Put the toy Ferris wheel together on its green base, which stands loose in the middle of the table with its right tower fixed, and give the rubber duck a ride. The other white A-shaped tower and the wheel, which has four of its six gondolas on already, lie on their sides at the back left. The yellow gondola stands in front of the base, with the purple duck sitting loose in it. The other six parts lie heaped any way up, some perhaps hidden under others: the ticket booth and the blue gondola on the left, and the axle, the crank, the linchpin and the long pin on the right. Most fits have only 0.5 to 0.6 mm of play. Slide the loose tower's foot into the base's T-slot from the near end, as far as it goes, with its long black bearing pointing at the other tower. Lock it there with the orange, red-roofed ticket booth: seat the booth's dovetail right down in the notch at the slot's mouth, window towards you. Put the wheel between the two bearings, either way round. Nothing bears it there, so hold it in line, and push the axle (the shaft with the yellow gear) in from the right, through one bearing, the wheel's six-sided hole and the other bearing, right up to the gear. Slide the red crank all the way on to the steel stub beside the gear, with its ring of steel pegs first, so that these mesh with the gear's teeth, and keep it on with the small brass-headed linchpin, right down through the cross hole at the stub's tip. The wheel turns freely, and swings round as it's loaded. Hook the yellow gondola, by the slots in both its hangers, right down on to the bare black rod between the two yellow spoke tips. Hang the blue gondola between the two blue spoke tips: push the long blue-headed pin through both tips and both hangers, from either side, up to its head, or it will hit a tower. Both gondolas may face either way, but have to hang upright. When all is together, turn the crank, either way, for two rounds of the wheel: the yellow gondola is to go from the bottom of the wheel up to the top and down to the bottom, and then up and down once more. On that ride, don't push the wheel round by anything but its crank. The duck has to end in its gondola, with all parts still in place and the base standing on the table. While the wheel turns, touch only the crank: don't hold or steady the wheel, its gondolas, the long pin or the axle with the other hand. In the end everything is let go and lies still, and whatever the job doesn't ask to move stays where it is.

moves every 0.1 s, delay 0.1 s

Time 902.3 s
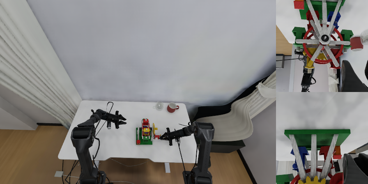C549 R555758338422563499501499400012 L481720360578563509488501599024

R502493489
R502489488
R502486488
R502485491
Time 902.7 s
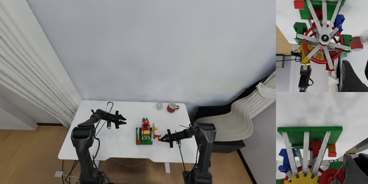C549 R555755334423563499501499400012 L481720360578563509488501599024

R501489496
R501493498
R501496500
R501497500
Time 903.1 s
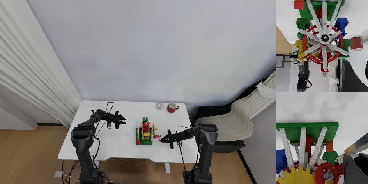C549 R555753333423564499501499400012 L481720360578563509488501599024

R501496501
R501496500
R501496500
R501496500
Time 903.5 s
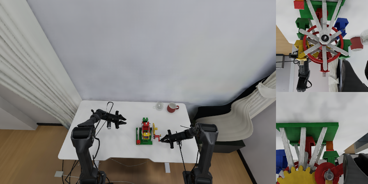C549 R555753332423564499501499400012 L481720360578563509488501599024

R500497500
R500497501
R501497501
R501498501
R501498500
R500498500
R500498500
R500498500
R501498500
R501498500
hold
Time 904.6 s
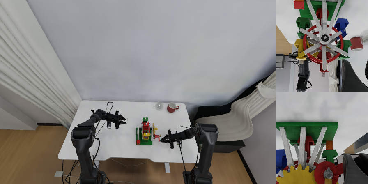C549 R556753332423564499501500400012 L481720360578563509488501599024

hold
hold
hold
hold
hold
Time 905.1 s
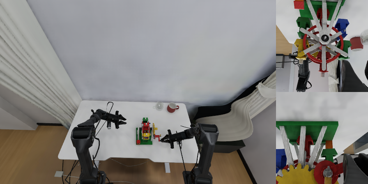C549 R556752332423564499502501400012 L481720360578563509488501599024

hold
R500497499
R500493497
R500487498
R500483500
R499482504
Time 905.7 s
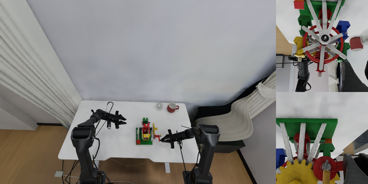C549 R556749332424565499502501400012 L481720360578563509488501599024

R497481506
R497482511
R498483516
R498487519
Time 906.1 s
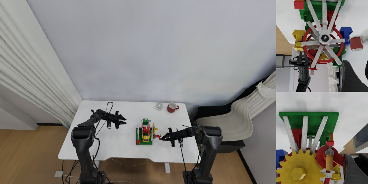C549 R556744334424565499501500400012 L481720360578563509488501599024

R498490522
R498495524
R498499524
R498506521
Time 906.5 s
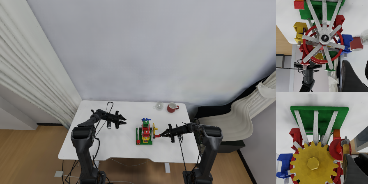C549 R556741341424565500501502400012 L481720360578563509488501599024

R498509519
R498513517
R498516516
R498519512
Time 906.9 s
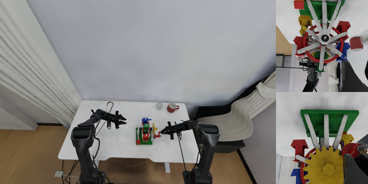C549 R556744347424565500502501400012 L481720360578563509488501599024

R498521509
R499522504
R499524500
R500524496
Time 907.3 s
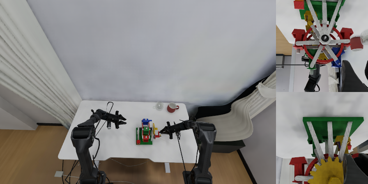C549 R556750349424564499502500400012 L481720360578563509488501599024

R501523492
R501520487
R501519483
R501514480
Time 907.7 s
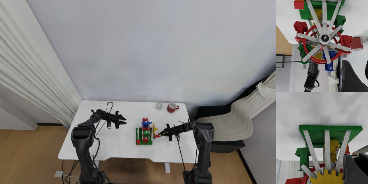C549 R556755346424565499502501400012 L481720360577563509488501599024

R500510479
R500504479
R501500481
R501495483
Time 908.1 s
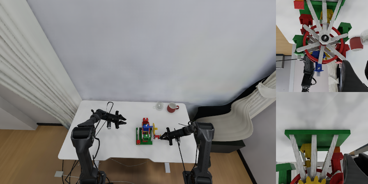C549 R555758339423564498503500400012 L481720360577563509488501599024

R501492484
R501488486
R500485488
R500482492
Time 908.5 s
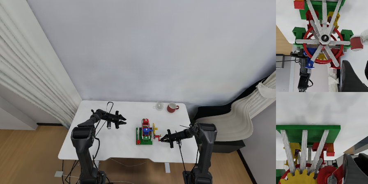C549 R556754333423564498502500400012 L481720360577563509488501599024

R500481496
R499480501
R498480503
R497480508
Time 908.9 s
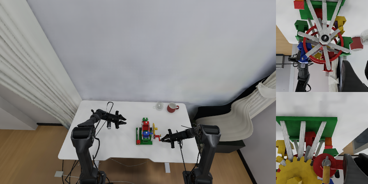C549 R556748332424565499502501400012 L481720360577563509488501599024

R498481512
R498484517
R498487520
R498492522
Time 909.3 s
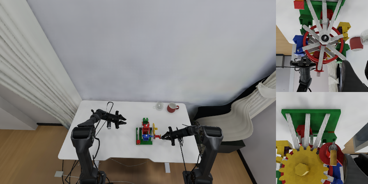C549 R556743335424564499502500400012 L481720360577563509488501599024

R498496523
R498501523
R498506520
R498505513
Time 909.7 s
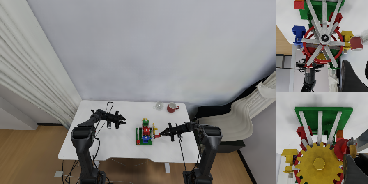C549 R556741343424565500501502400012 L481720360577563509488501599024

R498507510
R498508509
R498509509
R498508508
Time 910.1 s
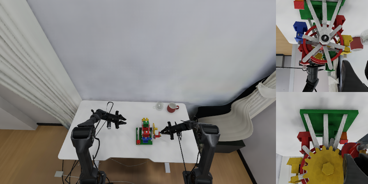C549 R556743346424565500501501400012 L481720360577563509488501599024

R498509507
R498509506
R498510505
R498508504
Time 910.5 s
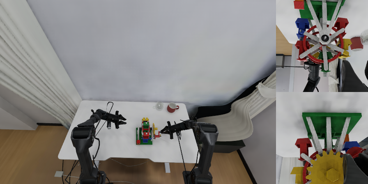C549 R556746348424565499502501400012 L481720360577563509488501599024

R498506503
R498504502
R499503502
R498503502
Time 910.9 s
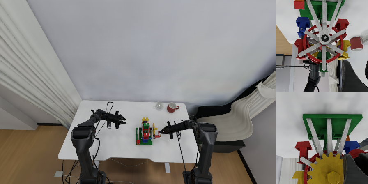C549 R556746348424565499502500400012 L481720360577563509488501599024

R498503502
R498503502
R499503502
R499503502
R499503502
R499502502
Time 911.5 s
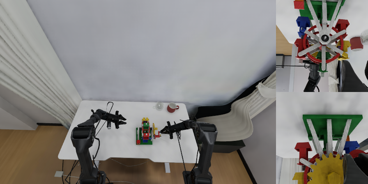C549 R556747348424565499502500400012 L481720360577563509488501599024

R498502501
R498501501
R499501501
R499502502
R499502501
R499501501
R499501501
R499501501
R499501501
R499506503
R498510504
R499515502
R499519499
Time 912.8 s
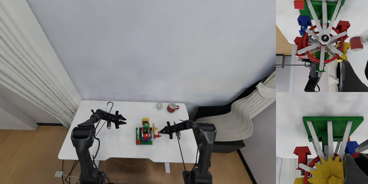C549 R555749349423564499502500400012 L481720360577563509488501599024

R500520495
R501520492
R502518488
R502516484
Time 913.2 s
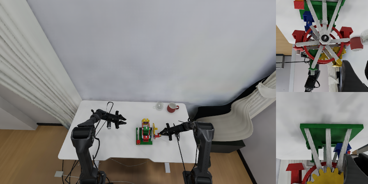C549 R555755347423564498503501400012 L481720360577563509488501599024

R502512482
R501508480
R501503479
R501500479
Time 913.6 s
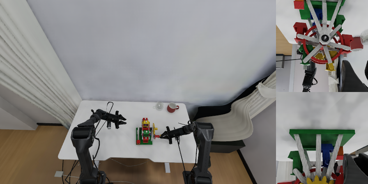C549 R555758341423564498503500400012 L481720360577563509488501599024

R502495481
R502491482
R502486484
R501483486
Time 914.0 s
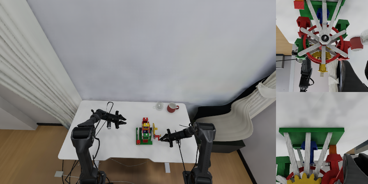C549 R555756335423564499502500400012 L481720360577563509488501599024

R501480490
R501478494
R500477499
R499477502
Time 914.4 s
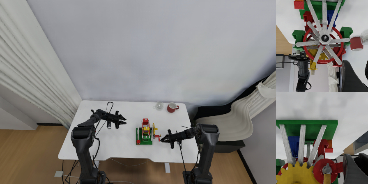C549 R556750332424565499502501400012 L481720360577563509488501599024

R498477507
R498479511
R498481516
R498484520
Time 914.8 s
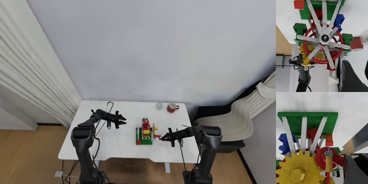C549 R556745333424565498502500400012 L481720360577563509488501599024

R498488523
R497492526
R497499526
R498505522
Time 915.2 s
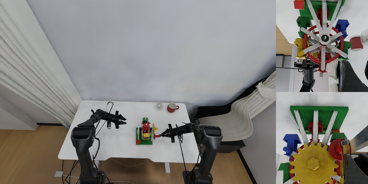C549 R556741341423564500502501400012 L481720360577563509488501599024

R498509517
R498512515
R498515512
R499517510
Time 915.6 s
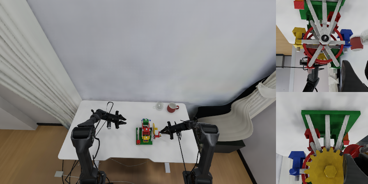C549 R555745347424565500501501400012 L481720360577563509488501599024

R499518505
R499519503
R500520499
R501521495
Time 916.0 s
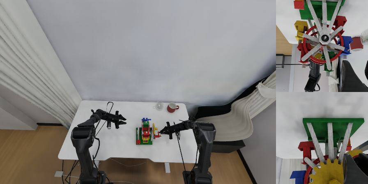C549 R555751349423564499502500400012 L481720360577563509488501599024

R501519491
R502518487
R502514484
R502511481
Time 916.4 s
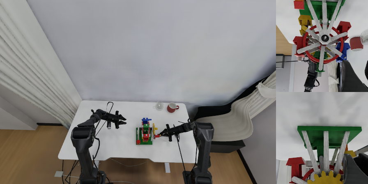C549 R555756346423564498503501400012 L481720360577563509488501599024

R501507479
R501503478
R501498480
R502495482
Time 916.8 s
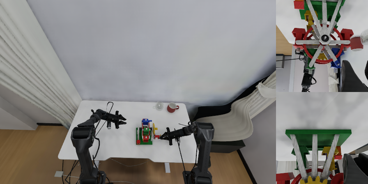C549 R555758339423563498502500400012 L481720360577563509488501599024

R502495488
R501491489
R501487488
R501485489
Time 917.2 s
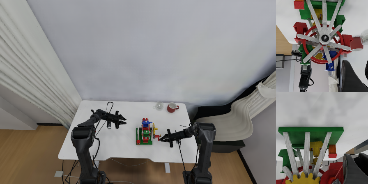C549 R555756335423564499502500400012 L481720360577563509488501599024

R501484492
R500488495
R500493497
R500496499
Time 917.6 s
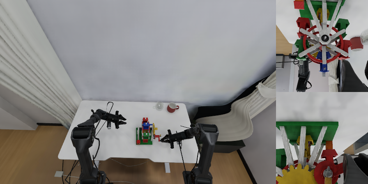C549 R556752332423564499501501400012 L481720360577563509488501599024

R500496499
R500496499
R500497499
R500497499
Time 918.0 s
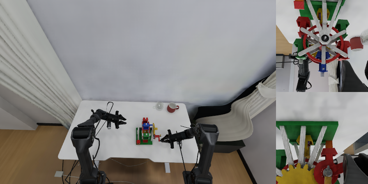C549 R556752332424564499501501400012 L481720360577563509488501599024

R500497499
R500497499
R500497499
R500497499
R500498499
hold
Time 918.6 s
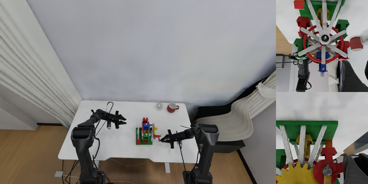C549 R556752332424564499502501400012 L481720360577563509488501599024

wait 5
R499499499499500500518
R499499499499500500518
R500499500500500500513
hold
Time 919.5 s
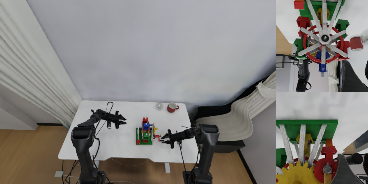C549 R555751332423564499501500400029 L481720360577563509488501599024

hold
hold
hold
hold
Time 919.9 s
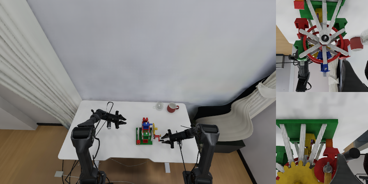C549 R555751332423564499501500400029 L481720360577563509488501599024

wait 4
R506496500
R512492501
R520484501
R526478501
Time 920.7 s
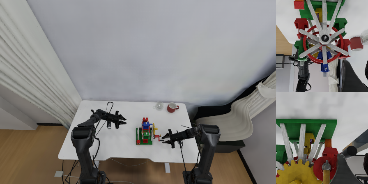C549 R557749332424565499502501400029 L481720360577563509488501599024

R530474501
R532473502
R522481503
R512489503
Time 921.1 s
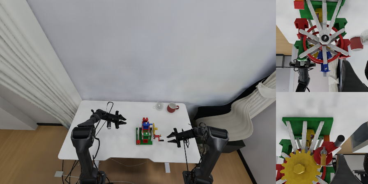C549 R567742331424564499502500400029 L481720360577563509488501599024

R504495503
R502497504
R502498505
R502498505
